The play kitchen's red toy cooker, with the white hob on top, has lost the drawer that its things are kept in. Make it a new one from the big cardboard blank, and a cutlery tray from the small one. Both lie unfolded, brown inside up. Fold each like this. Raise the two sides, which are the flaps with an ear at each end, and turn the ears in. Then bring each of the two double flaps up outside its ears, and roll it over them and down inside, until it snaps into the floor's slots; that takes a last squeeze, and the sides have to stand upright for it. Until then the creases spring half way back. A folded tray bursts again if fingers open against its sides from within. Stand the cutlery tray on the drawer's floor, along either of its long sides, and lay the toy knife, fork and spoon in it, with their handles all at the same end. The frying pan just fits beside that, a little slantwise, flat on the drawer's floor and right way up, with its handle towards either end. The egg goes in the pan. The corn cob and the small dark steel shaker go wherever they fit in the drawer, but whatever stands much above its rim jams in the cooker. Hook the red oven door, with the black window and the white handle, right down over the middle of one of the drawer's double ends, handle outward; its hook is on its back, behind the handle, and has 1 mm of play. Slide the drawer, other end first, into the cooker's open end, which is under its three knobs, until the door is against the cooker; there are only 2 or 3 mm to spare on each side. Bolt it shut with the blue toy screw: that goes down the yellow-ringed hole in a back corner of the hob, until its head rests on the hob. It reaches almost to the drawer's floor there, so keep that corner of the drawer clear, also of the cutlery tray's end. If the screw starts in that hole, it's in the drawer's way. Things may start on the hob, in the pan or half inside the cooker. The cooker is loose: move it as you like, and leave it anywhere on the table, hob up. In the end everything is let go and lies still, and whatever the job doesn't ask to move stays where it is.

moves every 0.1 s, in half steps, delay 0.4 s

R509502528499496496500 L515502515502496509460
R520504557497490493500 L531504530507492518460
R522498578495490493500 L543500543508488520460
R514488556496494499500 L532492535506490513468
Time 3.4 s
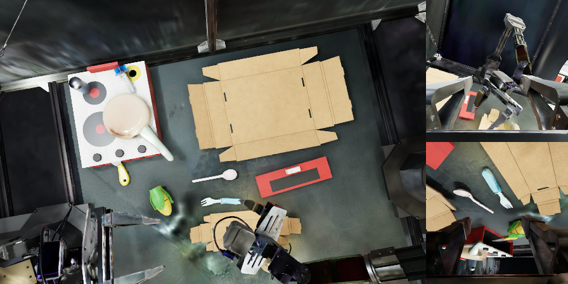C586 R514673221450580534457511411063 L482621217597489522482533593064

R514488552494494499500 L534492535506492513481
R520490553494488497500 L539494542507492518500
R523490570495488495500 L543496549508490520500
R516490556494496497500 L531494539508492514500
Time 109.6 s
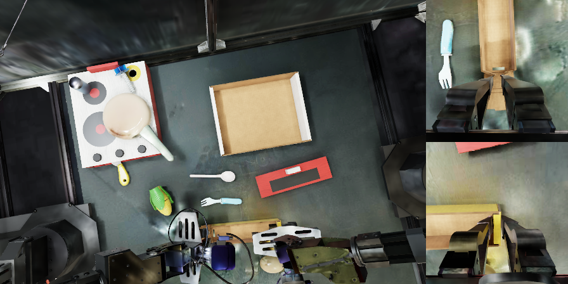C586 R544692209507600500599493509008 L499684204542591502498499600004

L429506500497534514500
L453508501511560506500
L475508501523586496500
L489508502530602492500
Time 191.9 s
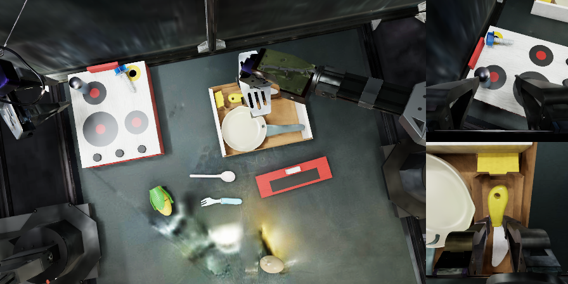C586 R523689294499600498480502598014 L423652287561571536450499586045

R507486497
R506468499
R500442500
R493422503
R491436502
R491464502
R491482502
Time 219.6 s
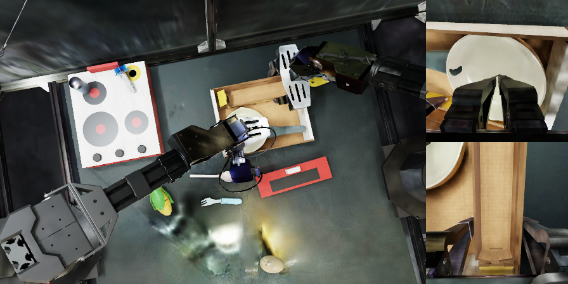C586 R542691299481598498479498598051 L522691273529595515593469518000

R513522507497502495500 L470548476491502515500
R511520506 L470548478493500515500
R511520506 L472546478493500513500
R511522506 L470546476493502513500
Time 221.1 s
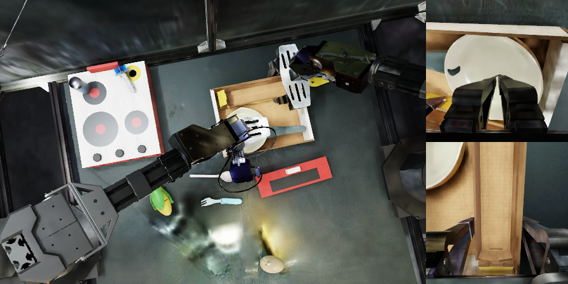C586 R542691299481598497479499598051 L521690273525596513595473519000

R511520506 L455476563499500518500
R511520506 L466482548500502512500
R511520506 L476488538500502508500
R511520506 L481492533
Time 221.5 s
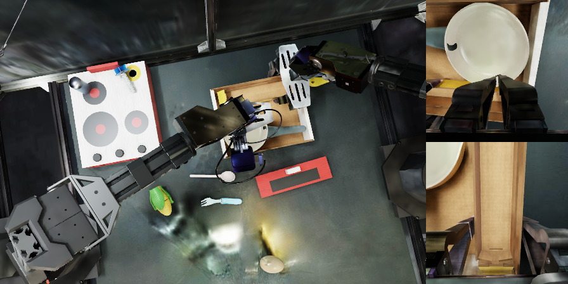C586 R542691299481598497479499598051 L515681279510599509598489519000

R511520506 L484490530501500504500
R511520506 L487488524
R511520506 L488486522504502503500
R511520506 L493486517
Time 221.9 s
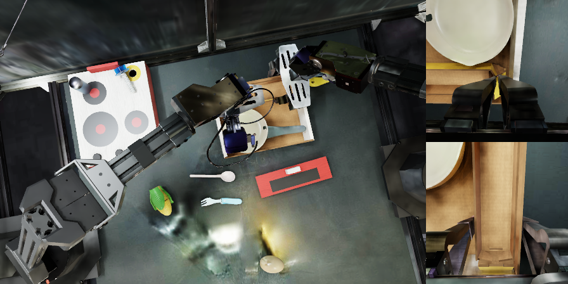C586 R542691299481598497479499598051 L509681287501600506598498519000

R511520506 L498490512
R511520506 L500494508
R511520506 L501498506
R511520506 L499494506
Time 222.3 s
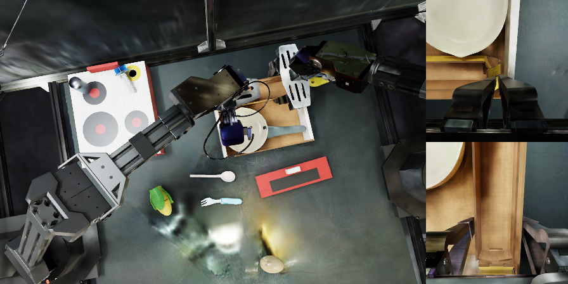C586 R542691299481598497479499598051 L507682290498600506598501519000

R511520506 L499492506
R511520506 L497490504
R511520506 L497490504
R511520506 L497488504
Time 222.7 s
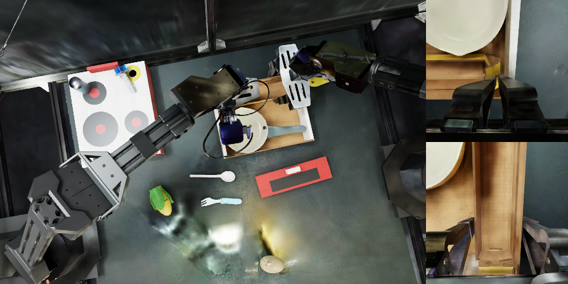C586 R542691299481598497479499598051 L507683291499600506598500519000

R511520506 L497488504
R511520506 L497490504
R511520506 L498490502
R511520506 L500490500
R511520506 L500488500
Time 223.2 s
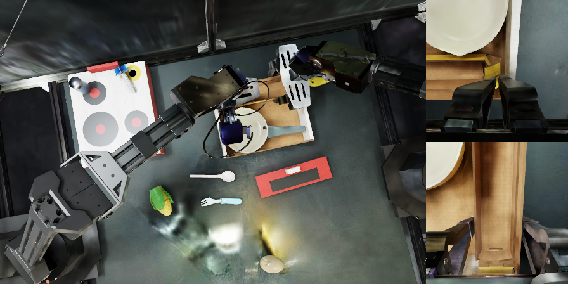C586 R542691299481598497479499598050 L507684291498600507598500519000

R511520506 L500490500
R511520506 L502492500
R511520506 L502496500
R511520506
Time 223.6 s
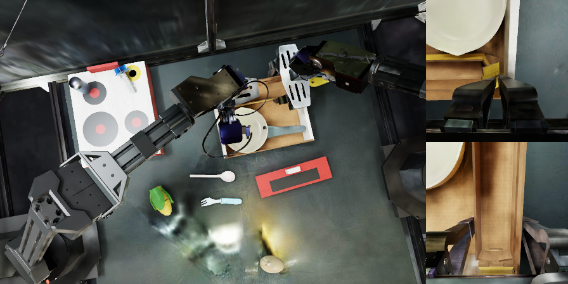C586 R542691299481598497479499598050 L506684292498600507598501518000

R511520506
R511520506 L502506500
R511520506 L500514500
R511520506 L500514498
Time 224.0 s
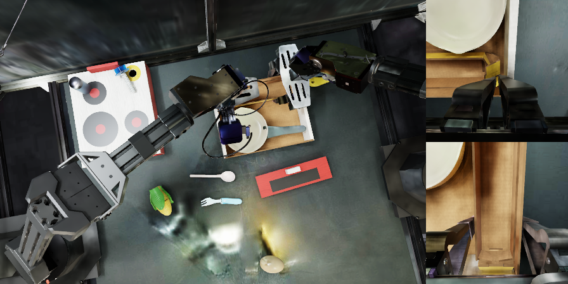C586 R542691299481598497479499598050 L506683292499600507598500518000

R511520506 L504512499
R511520506 L510512500
R511520506 L510514500
R511520506 L510518500498498502514
R511520506 L513522498498498502511
R511520506 L512522500498500502516
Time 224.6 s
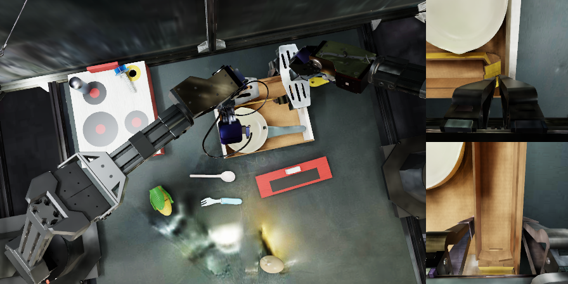C586 R542691299481598497479499598050 L507683292499600508598499518000

R511520506 L513524498498500502509
R511520506 L511522496498500502506
R511520506 L509520496
R511520506 L507518493
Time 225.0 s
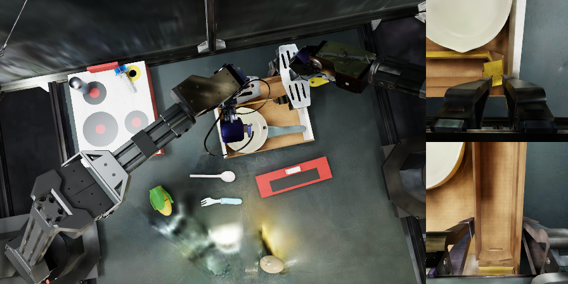C586 R542691299481598497479499598050 L508684293499600508598499519012

R511520506 L505518493
R511520506 L505518493
R511520506 L505518493
R511520506 L505514493
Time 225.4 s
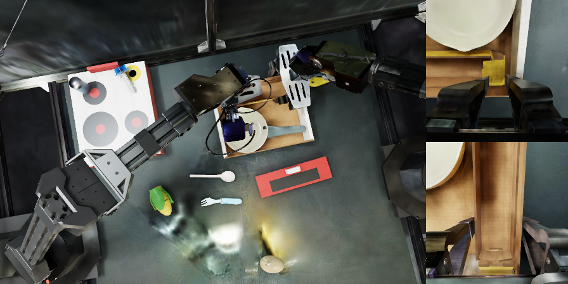C586 R542691299481598497479499598050 L508684293499600508598499519019

R511520506 L503512494
R511520506 L503510494
R511520506 L503510493
R511520506 L503510493
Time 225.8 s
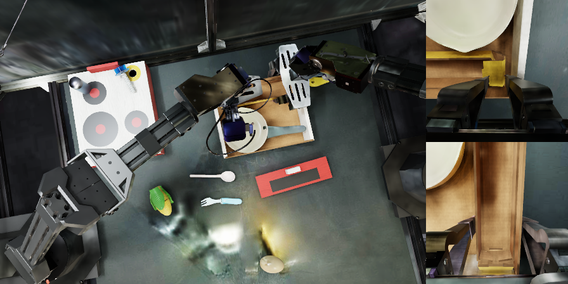C586 R541691299481598497479499598050 L509685293499600508598499519019

R511520506 L505510493498500502505
R511520506 L509510494498500502505
R511520506 L509516494
R511520506 L507520493
R511520506 L503522494
